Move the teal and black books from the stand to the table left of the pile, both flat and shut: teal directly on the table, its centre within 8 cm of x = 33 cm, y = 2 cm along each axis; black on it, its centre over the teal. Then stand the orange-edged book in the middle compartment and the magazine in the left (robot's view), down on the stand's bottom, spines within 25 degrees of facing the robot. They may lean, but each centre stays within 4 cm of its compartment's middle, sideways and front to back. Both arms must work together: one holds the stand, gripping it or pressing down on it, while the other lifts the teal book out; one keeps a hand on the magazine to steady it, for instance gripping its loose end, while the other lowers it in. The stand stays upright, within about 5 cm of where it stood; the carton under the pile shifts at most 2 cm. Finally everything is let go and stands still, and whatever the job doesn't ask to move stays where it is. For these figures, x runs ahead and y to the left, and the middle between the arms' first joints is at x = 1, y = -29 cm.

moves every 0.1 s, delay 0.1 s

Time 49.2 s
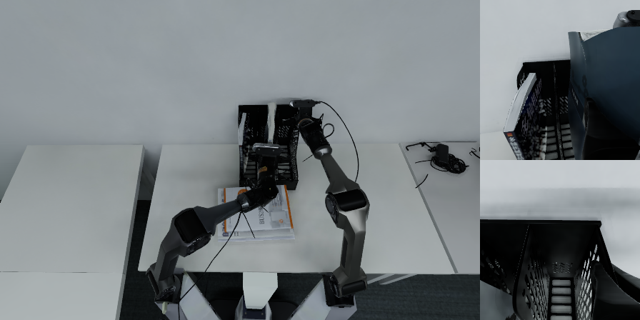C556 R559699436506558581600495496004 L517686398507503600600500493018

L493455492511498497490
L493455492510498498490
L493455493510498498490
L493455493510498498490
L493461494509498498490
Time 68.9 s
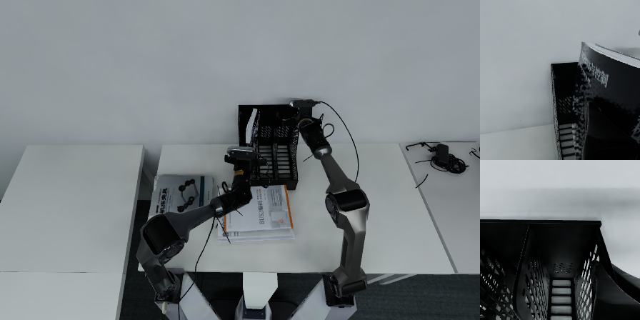C556 R559699436506558582600495496004 L498683394508502600600499492018

L492467495509498498490
L491467495509498498490
L491466495509497498490
L492470496508497498490
L495478498507498499490
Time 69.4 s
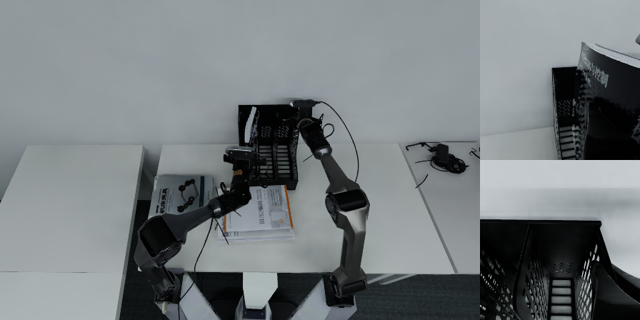C556 R559699436506558582600495496004 L497679393508499600600498492018

L497486500504499499490
L500493500
L500497500
hold
hold
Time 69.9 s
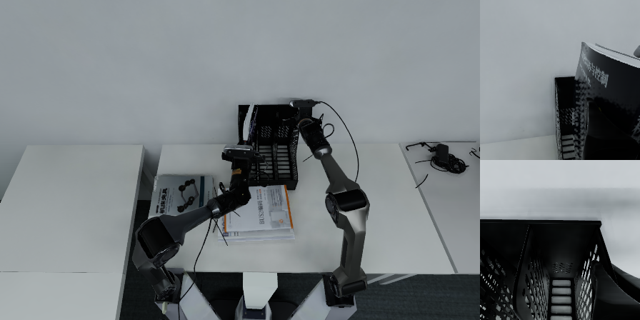C556 R559699436506558582600495496004 L496675393507494600600498493018

hold
L498500495500501499490
L495500490500503498490
L489502478499506496490
L484505468498510494490
L489507474498509495490
L488509474496509493490
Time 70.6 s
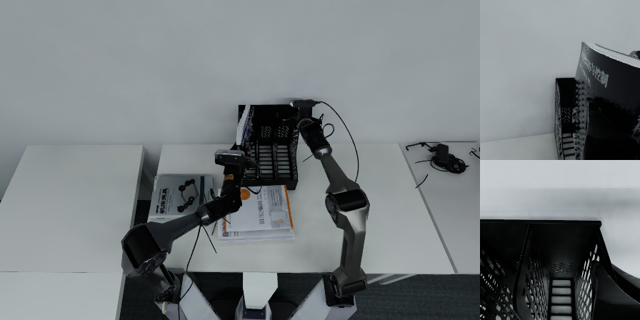C556 R559699436506558582600495496004 L491673386511492599599492488018

L484511472495509492490
L483513474495508492490
L478515478494505488490
L472518482492503485490
L465521489489499481490
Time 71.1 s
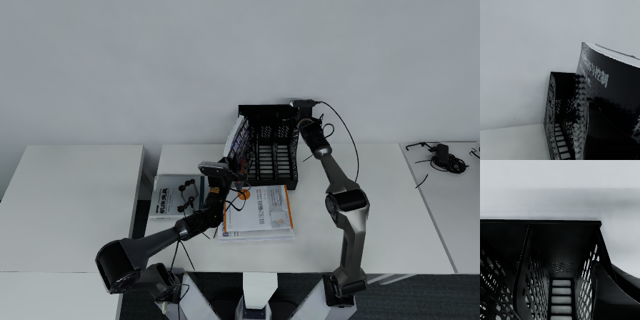C556 R559699436506558582600495496004 L483674375520493598595479479018

L462524495488496479490
R500500500500500500527 L462525498487495478490
R500500500500500500527 L462526498487495478490
R501502499499501500528 L462526498487495477490
R503511496496502500512 L462526498487494477490
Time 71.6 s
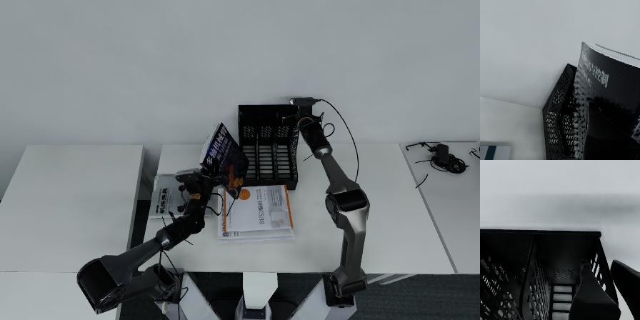C556 R558695437505553584600496497031 L468682372514502599586450489018

R503510491495502500505 L462525498487494477490
R503506486495501499500 L462525498487494477490
R503497475496501499500 L463526498486494476490
R502489467497501500500 L463527498486494476490
R501493474 L475522498489496483490
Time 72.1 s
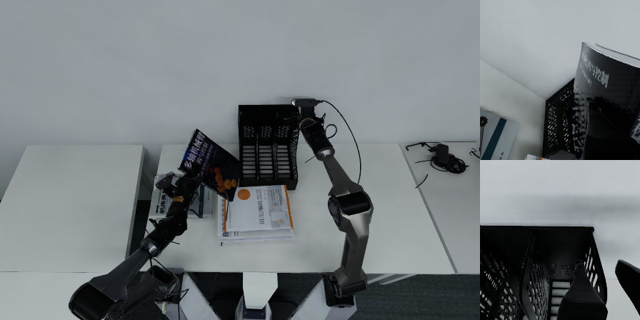C556 R560694433506555584600496495040 L452690371507513599568427505018

R502495471497502502540 L476524497490495483490
R505498465497503504540 L472527497490493482490
R504501470497503504540 L475524498491493483490
R508505474498504508525 L474528498491491483490
R510510475499506511512 L471531497491489481490
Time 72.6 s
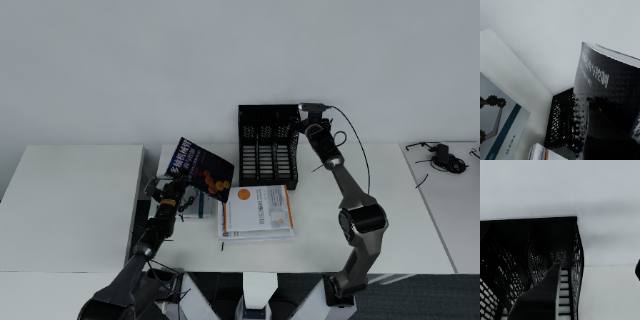C556 R562688421507555583600500491092 L443698369503523597553417518018

R510513479499506510500 L474528497493489482490
R514517479500508513500 L473530497493489482490
R518520478500509515500 L471532498493488482490
R516519481500508513500 L474529500494488482490
R515521479500508514500 L473532499493488482490
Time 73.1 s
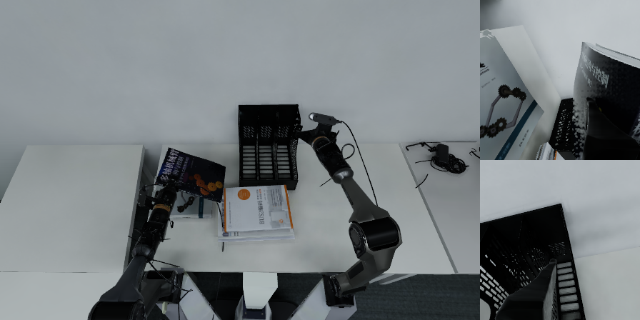C556 R567693411506555583597518482099 L433708367495532595536412532018

R515522476500508516500 L470535498492487481490
R513521478499507514500 L474532498493488482490
R512523475499507515500 L474534497493488481490
R512525471499507517500 L471536497493487480490
R510523475499506515500 L475531497495488482490
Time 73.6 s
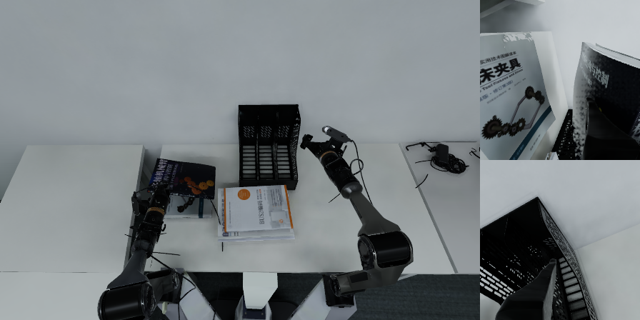C556 R571700401504554584589537472099 L423718365488542590516411543018

R508524473498506515500 L479532496495489484490
R507525469498507517500 L481534496495490485490
R506523472498507516500 L485530497496491486490
R505525471498507517500 L488529497497492488490
R505526468498507518500 L491529497497493490490
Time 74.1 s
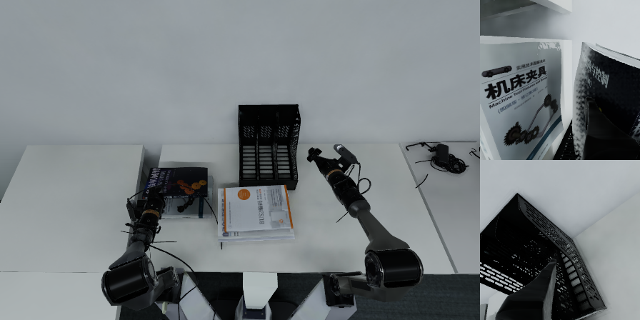C556 R574708389499555584576555465099 L417728364485549586501413550018

R504524471498506516500 L493526497498494492490
R503525469497506517500 L493524497497494493514
R502526467497506517500 L494523497496493494510
R501524469497505515500 L494521496495493494507
R499525468496505515500 L494523494492494495524
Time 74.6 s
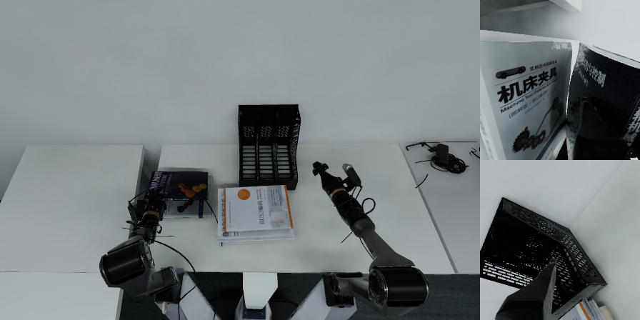C556 R574716376494554584557570458099 L416734365486551585495414550028

R498526466496505517500 L496525494489495496524
R498524469496505515500 L496525494488495496512
R498529470496506516500 L496526493487494496526
R499531472496506516500 L496527492486494495526
R500530475496507515500 L497527491486494495513
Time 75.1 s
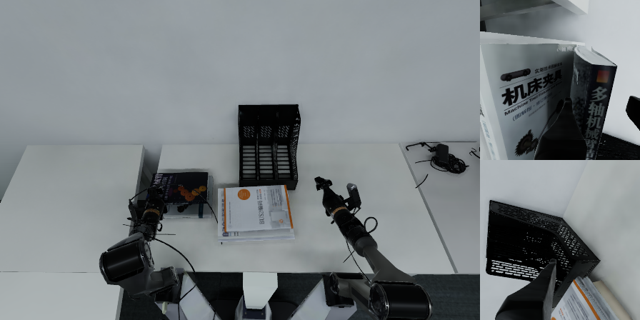C556 R571725364488555583539579453099 L416735366485555582495417555070

R500527480497506513500 L496526491487494495511
R501525485497506511500 L497525490487495496510
R502525488497505509500 L497525490488495496500
R502524490496504507500 L498525490489495496500
R502521491496504505500 L498524489490495496500
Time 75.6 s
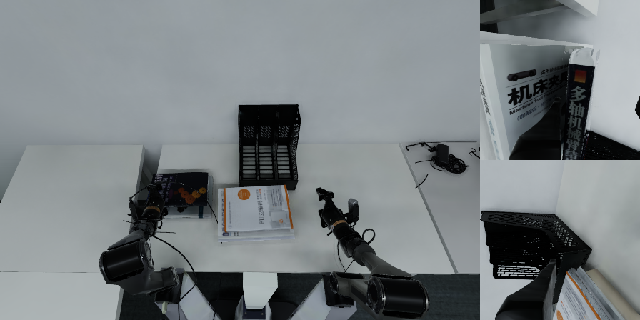C556 R570733357484553583521584450099 L416737366483561578494421561087

R502518493496503504500 L498523489490495496500
R502518493496503503500 L498523490490495495500
R502518493496503503500 L497523489491495495500
R502518493496503503500 L498523489491495496500
R502518493496503503500 L498519491492496497500
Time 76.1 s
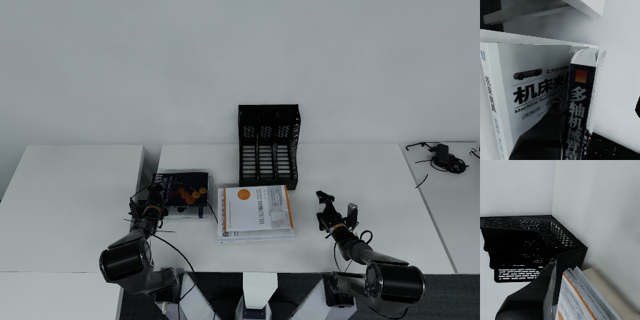C556 R569736356484553583514585449099 L416739365483564575492423564087

R502515494496502501500 L499514492494497498500
R502512495497501500500 L499510494496498498500
R502511495497501499500 L499509495496498498500
R502510494496501499500 L499508495497499499500
R502510494496501500500 L500506496
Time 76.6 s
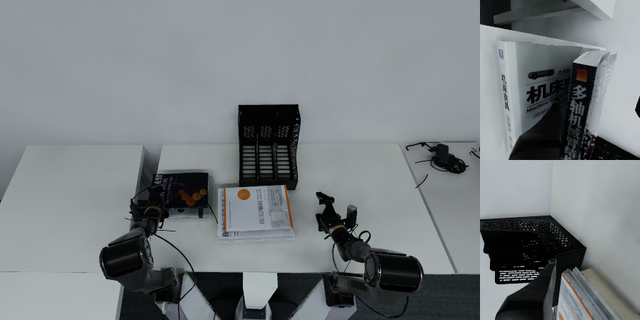C556 R569738356484552584512585449099 L416741364482568572489426567087

R502511494496501500500 L500503497
R502509495496501500500 L500502498
R501506497 L500502498
R501503499
R501503499
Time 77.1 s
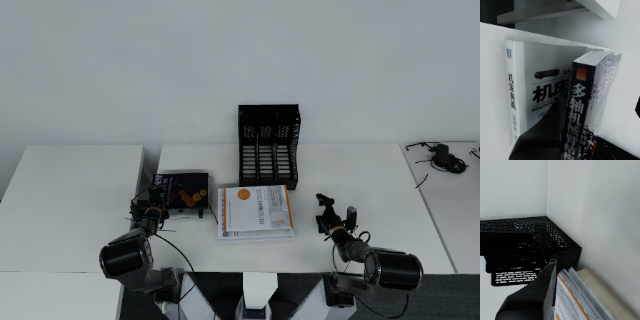C556 R570740355484554583511584447099 L416743363483569571489427568088

R500502499
hold
hold
L501499497
L501499493
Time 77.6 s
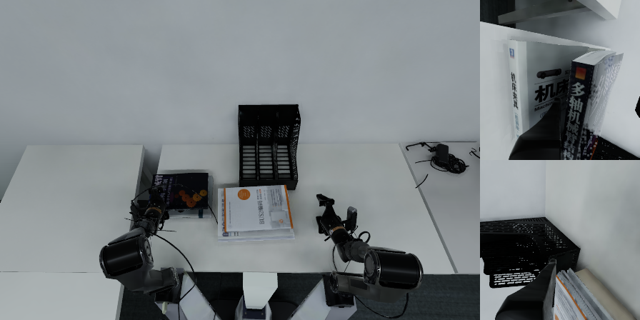C556 R570740354485555582511584446099 L416743362483569570489428568088

L503499484
L504497477
L506496471
L507495469
L508489474504503503500
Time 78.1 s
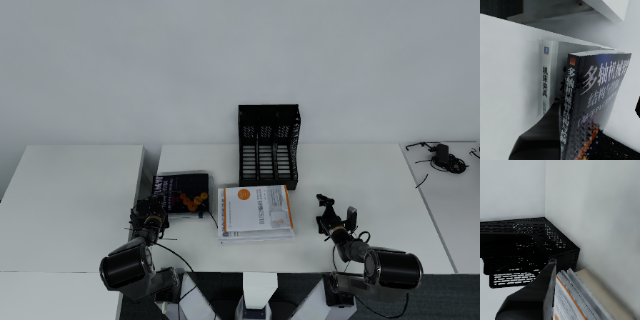C556 R570740354485555582511583446099 L417744353482570569488429569088

L509485480505504505500
L511480486506507508500
L512476491507509511500
L515475494506511515495
L519477496506513517495
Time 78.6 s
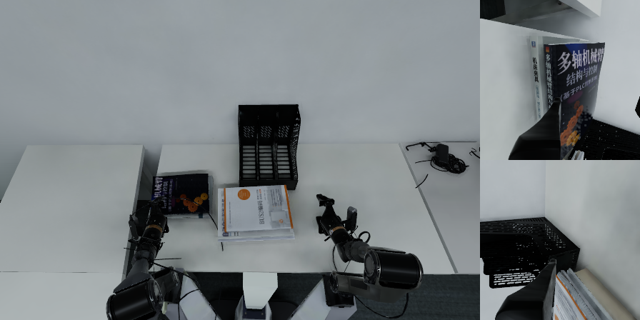C556 R570740354485555582511583446099 L420735348482559578500420560087

L523485497504515518491
L525492497503516517494
L529498498501516518491
L530501499501516518493
L531503499500517519491
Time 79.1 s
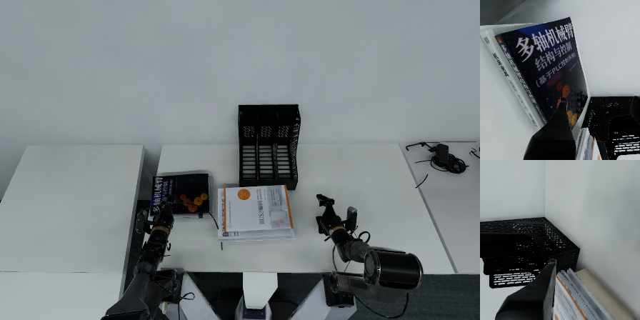C556 R570740354485555582511583446099 L429728349489549587532419550073

L531503499501517519494
L531501500502517518491
L531502501502517518493
L531503501501517518491
L532502502502517518493
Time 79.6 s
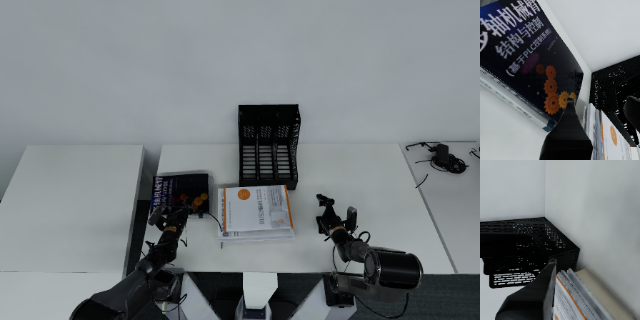C556 R570740354485555582511583446099 L441727350501545590561429535058

L533500503502517518491
L533498504503517518494
L534498504503518517491
L534498504503518517493
L535499504503518517491
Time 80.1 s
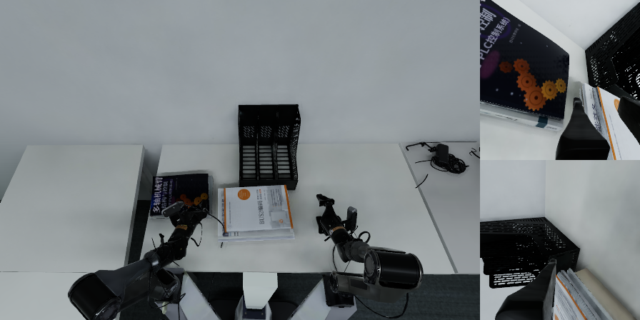C556 R570740354485555582511583446099 L453727352512543589583446515043

L535499504503518518493
L533503504502516516500
L530506504502513514500
L525508503501510511500
L520507503502507509500
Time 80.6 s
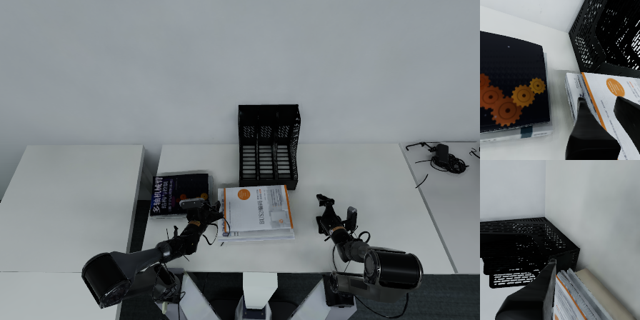C556 R570740354485555582511583446099 L465727354522545586594466494035

L516506503502504506500
L513505503502503505500
L511504503501503504500
L510504503501503503500
L510504502501502503500
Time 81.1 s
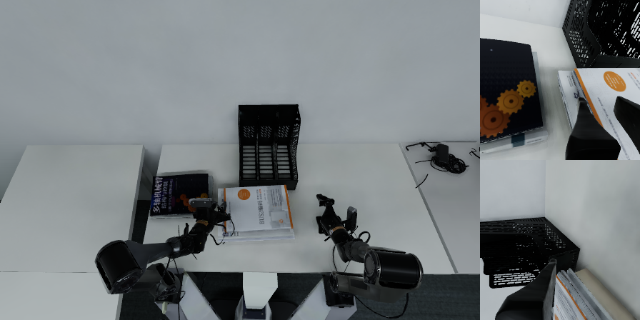C556 R570740354485555582511583446099 L470730356523546586596475488035

L510504502501502503500
L510503502502502503500
L507502502
L505501501
L503500501
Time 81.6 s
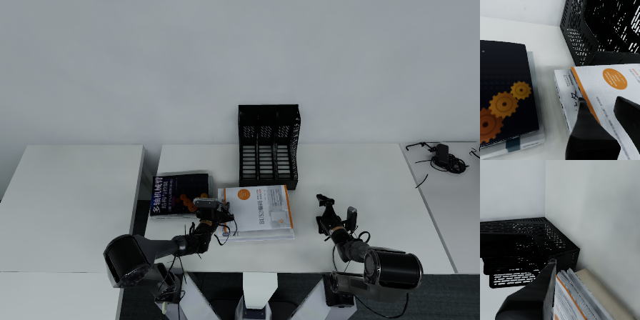C556 R570740354485555582511583446099 L473731356522546586597479486035

L503499501
L503499500
L503500500
L503500500
hold
hold
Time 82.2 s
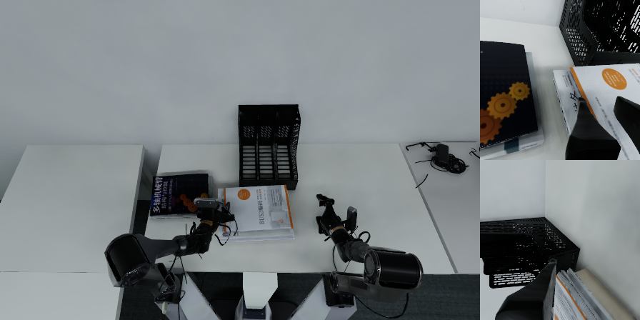C556 R570740354485555582511583446099 L473731356523546586597479486035

hold
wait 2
L500502500
L500504500
L500511498
L501517497
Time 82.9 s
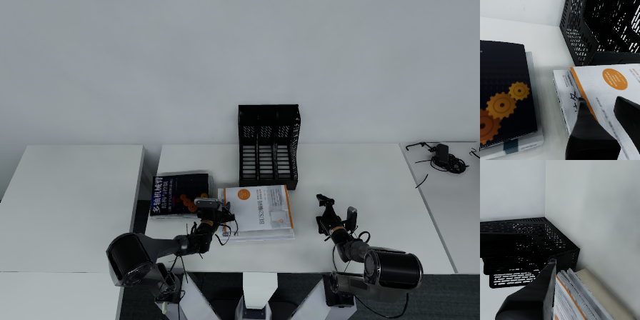C556 R570740354485555582511583446099 L474732357522545586597479486035

L502517496
L501515495
L511509497
L519505498
L527502500499501500500
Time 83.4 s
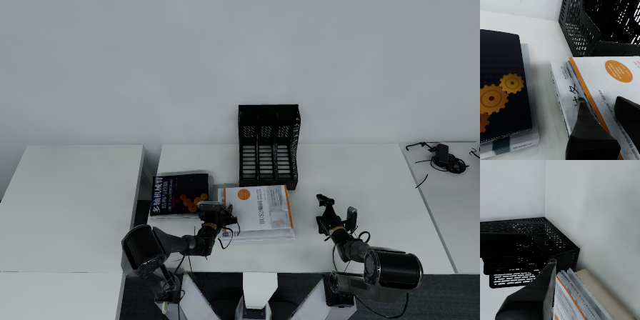C556 R570740354485555582511583446099 L476737356523545586597479486035

L528500502
L527500501
L525500499
L521500499
L518500498
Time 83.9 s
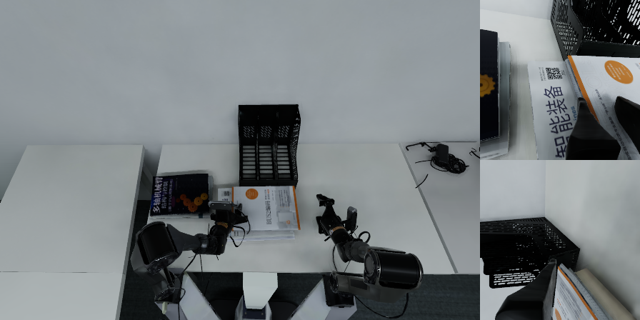C556 R570740354485555582511583446099 L485737357521545587597478487035

L516500498
L515500498
L514500498
L511500498
L511500498
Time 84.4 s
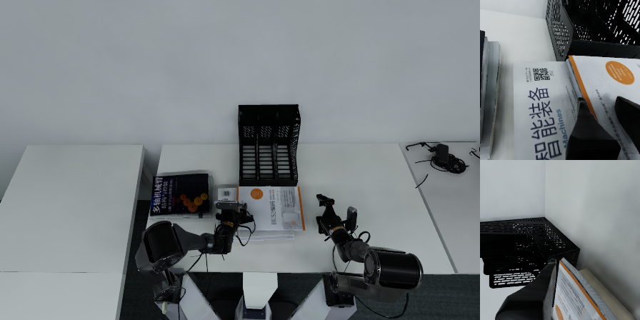C556 R570740354485555582511583446099 L490738357521545587597479488035

L512500497
L512500497
L509500497
L507500497
L506500497
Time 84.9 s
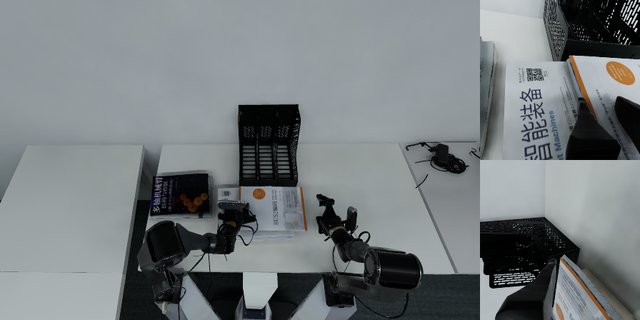C556 R570740354485555582511583446099 L492738357521545587597479488035

L506500497
L506500497
L505500497
L504501498
L503501498
L501500499
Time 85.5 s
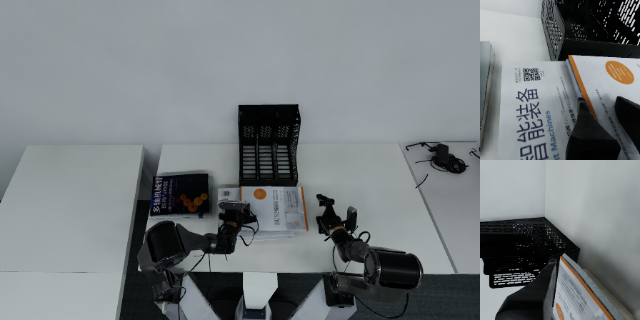C556 R570740354485555582511583446099 L493737357522545586597479487035

L501500499
hold
hold
R491502497501497500500
R482505495501493500500
R471507492501489500500
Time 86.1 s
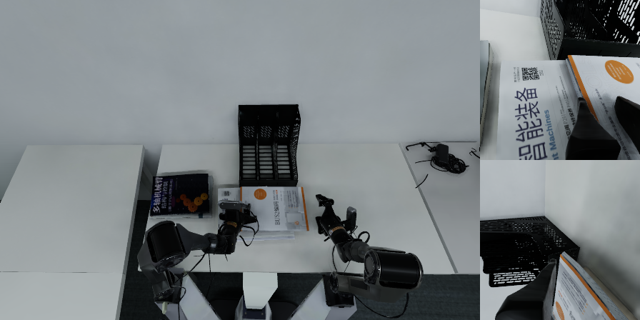C556 R568741354483555582512583446099 L493738357522546586597479486035

R463507490502486500500
R471504492502489500500
R473502492502489500500
R471501491502488500500
R474501491501489500500
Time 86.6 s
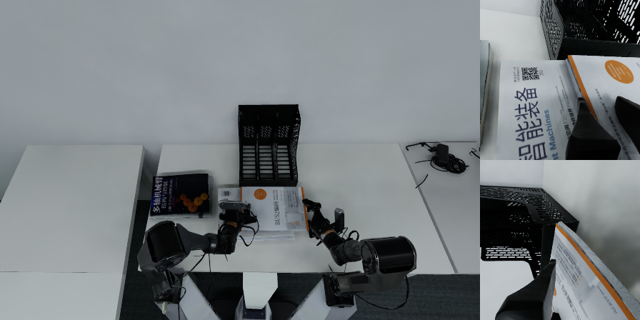C556 R556743350469554578520584450099 L493738357522546586597479486035

R480500493501491499500
R489498496501495500488 L497497500
R495496498502498500488 L493493499
R498490499504499501476 L482484498502501500500
R499483500506499502482 L470477498504501500500
